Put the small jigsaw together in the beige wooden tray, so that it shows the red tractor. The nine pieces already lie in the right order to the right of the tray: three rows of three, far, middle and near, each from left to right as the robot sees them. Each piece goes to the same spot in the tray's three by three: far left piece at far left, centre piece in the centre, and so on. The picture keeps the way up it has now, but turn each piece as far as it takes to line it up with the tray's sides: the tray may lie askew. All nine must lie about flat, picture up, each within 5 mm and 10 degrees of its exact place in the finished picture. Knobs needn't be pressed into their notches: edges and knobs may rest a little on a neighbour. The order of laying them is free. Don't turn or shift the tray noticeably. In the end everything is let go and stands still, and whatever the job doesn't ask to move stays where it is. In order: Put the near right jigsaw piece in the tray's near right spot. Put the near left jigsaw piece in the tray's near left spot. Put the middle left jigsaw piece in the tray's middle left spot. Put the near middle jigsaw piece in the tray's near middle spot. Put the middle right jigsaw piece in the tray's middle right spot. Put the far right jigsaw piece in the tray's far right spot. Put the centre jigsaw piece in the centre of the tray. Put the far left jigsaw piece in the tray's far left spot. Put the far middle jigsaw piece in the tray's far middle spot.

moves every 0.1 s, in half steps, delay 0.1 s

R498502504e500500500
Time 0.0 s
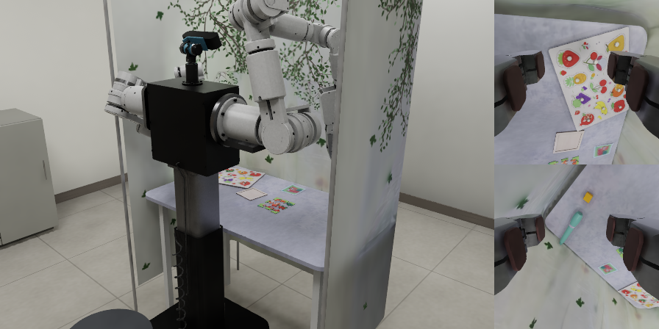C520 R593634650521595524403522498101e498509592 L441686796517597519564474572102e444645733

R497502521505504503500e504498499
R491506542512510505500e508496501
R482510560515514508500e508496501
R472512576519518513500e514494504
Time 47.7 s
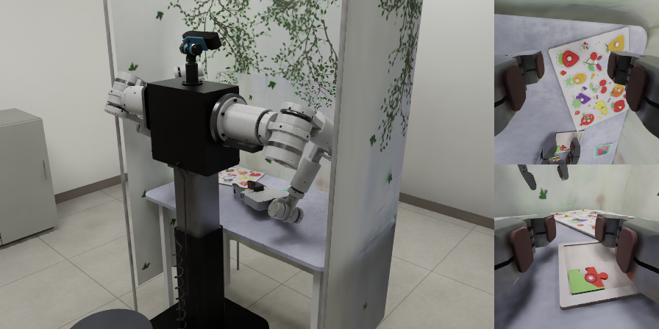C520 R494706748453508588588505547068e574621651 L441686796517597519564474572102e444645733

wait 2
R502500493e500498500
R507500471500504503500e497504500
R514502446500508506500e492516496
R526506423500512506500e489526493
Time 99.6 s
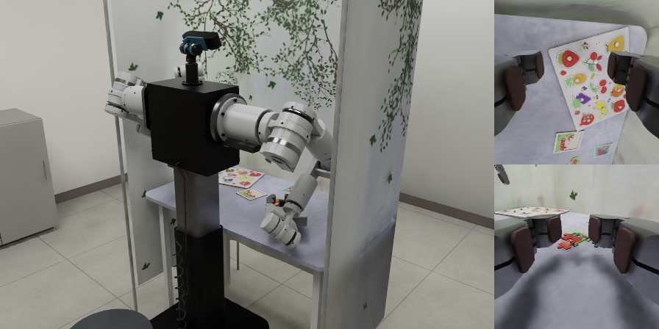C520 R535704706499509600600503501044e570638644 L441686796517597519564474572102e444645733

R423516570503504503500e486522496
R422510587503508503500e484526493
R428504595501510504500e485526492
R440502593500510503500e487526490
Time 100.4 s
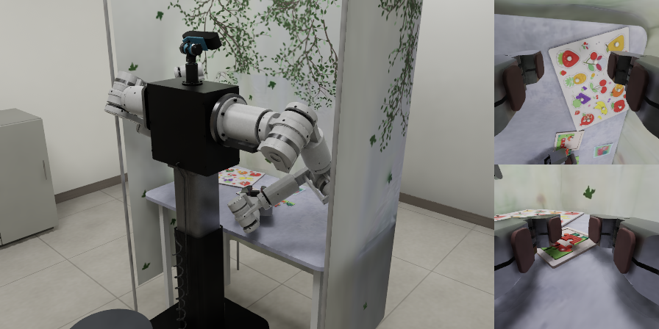C520 R511706738508509599600505492044e565647641 L441686796517597519564474572102e444645733

hold
hold
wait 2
R501504502e503506495
R501510502500500497500e507514484
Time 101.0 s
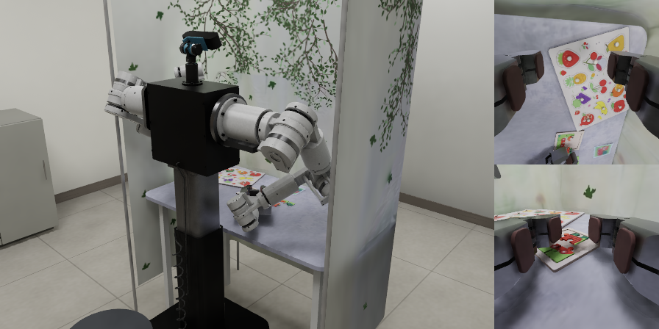C520 R510706739508509599600505491044e565648641 L441686796517597519564474572102e444645733

R502512499e507516484
R502508499e504508492
hold
hold
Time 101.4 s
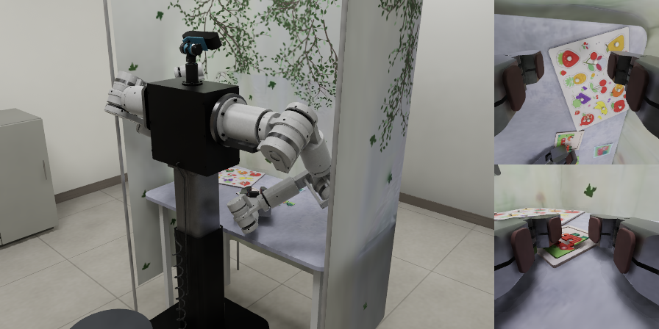C520 R510708739508509599600504491044e566650639 L441686796517597519564474572102e444645733

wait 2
Re503500497
R502502499e506504492
Re506506492
Re503504495
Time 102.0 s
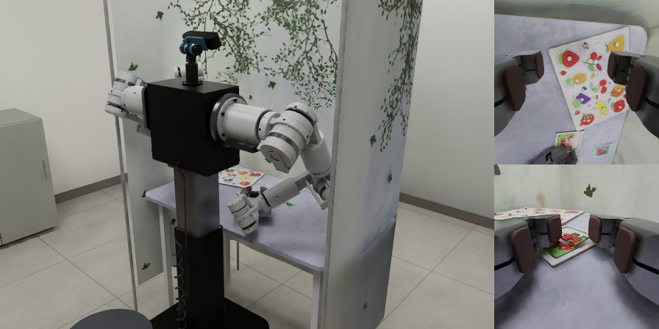C520 R511708739508509599600504491044e566650638 L441686796517597519564474572102e444645733

hold
hold
hold
hold
hold
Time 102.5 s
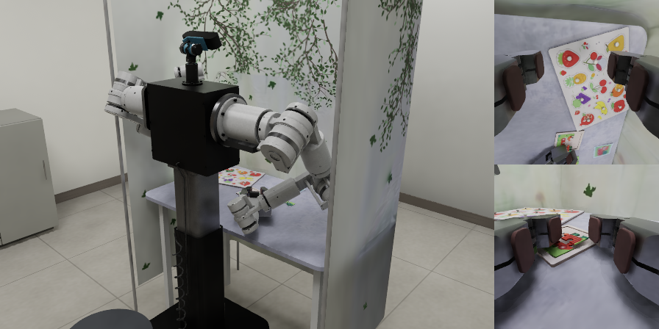C520 R511708739508509599600504491044e567651637 L441686796517597519564474572102e444645733

R501500502499500498516
R501500502499500498516
R500496500
R500494500
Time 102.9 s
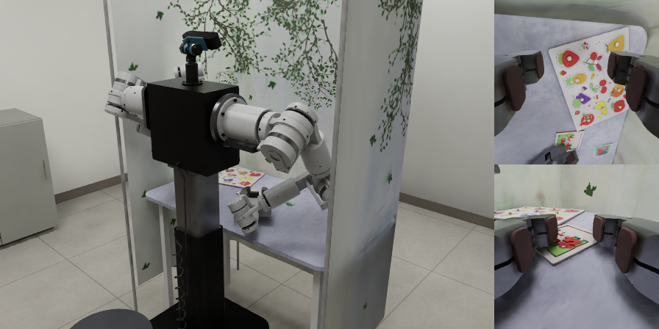C520 R510708739508509599600503491059e567651637 L441686796517597519564474572102e444645733

R508484494500500500511
R517474489500500500508
R512484492
R504496499
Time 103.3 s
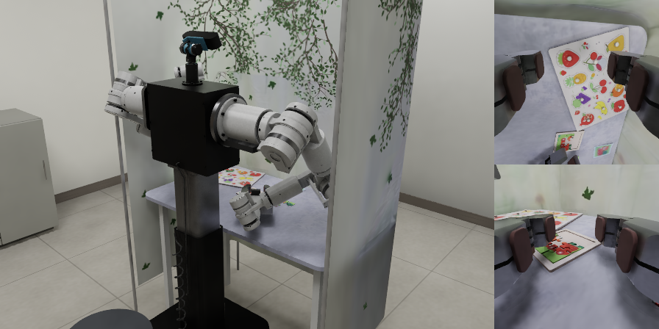C520 R512705737508509599600504491068e569649638 L441686796517597519564474572102e444645733

hold
hold
hold
R512502490500504503500e498496504
R546506461496512514500e494486515
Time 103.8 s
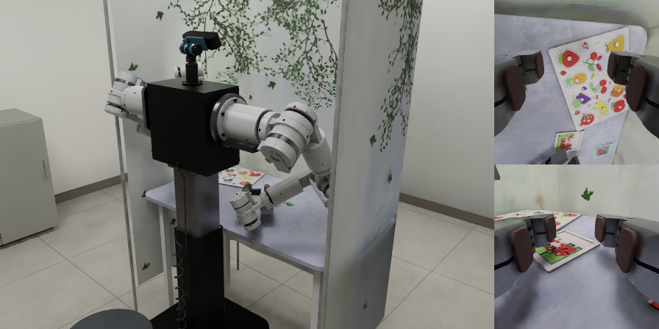C520 R513705737509509599599504490068e569648638 L441686796517597519564474572102e444645733

R584508432495520522500e492474525
R603496418497524521500e488470529
R603488423499522514500e489470527
R566484452501512507500e491480518
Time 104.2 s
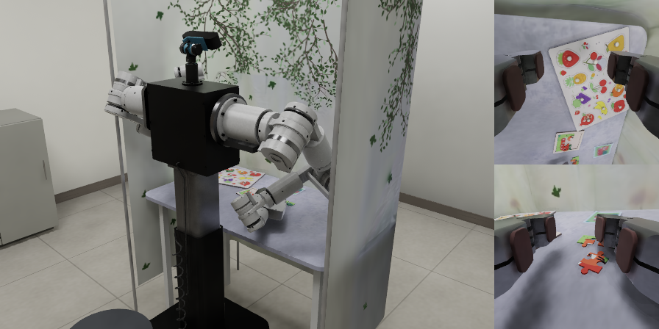C520 R532706722523514596595518475068e568644642 L441686796517597519564474572102e444645733

R526492481e496490508
R503498497
hold
hold
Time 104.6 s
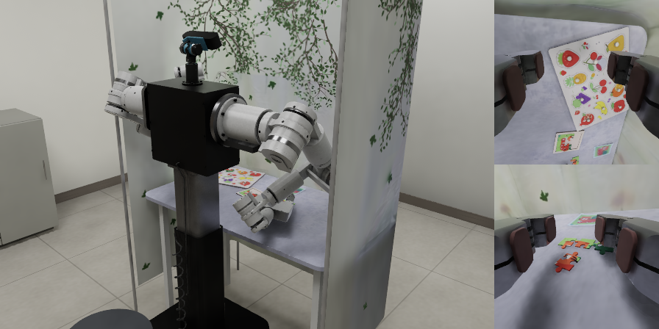C520 R538704718526515595594520471068e567642644 L441686796517597519564474572102e444645733

hold
R500512500
R500522500
R500516500
R500512500
R500510500
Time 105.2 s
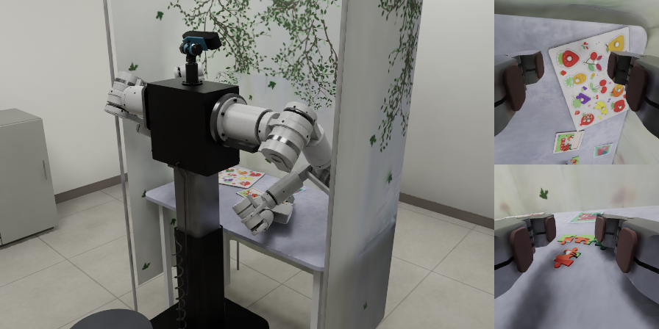C520 R538706718526514596594520472068e566643644 L441686796517597519564474572102e444645733

R500512497
R502512499
R506506495
R509502489
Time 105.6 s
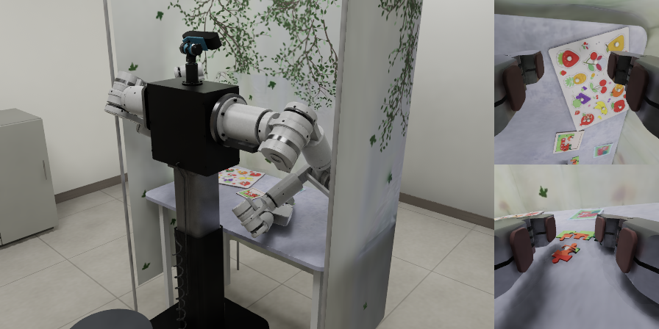C520 R538708718526514596594520472068e566644643 L441686796517597519564474572102e444645733

R508500491
R509500492
R509500492
R509502492
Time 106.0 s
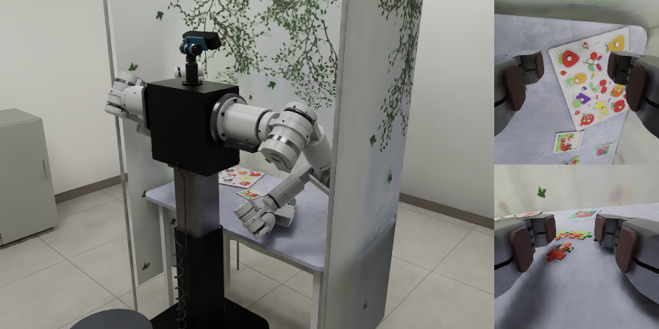C520 R540708716526514596594520472068e567644642 L441686796517597519564474572102e444645733

R505502493
R503492497
R500484500
R500476500
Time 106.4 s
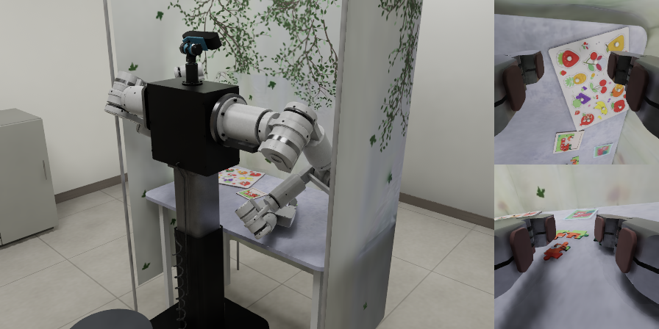C520 R541708715526514596594520472068e568644642 L441686796517597519564474572102e444645733

R500470500
R500482500
R500496500e492496506
Re492498506
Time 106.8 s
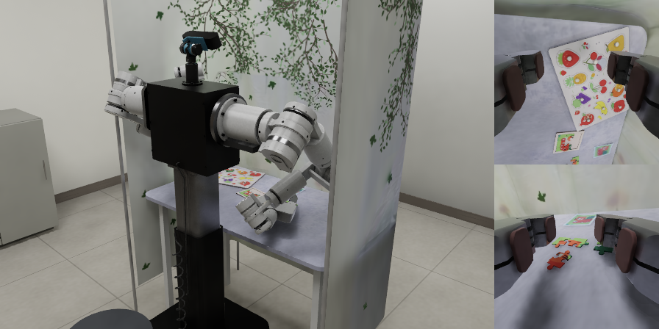C520 R541704715526515595594520471068e569641643 L441686796517597519564474572102e444645733

hold
hold
hold
R503500500502496499500e500496503
R509504498505486493500e501486507
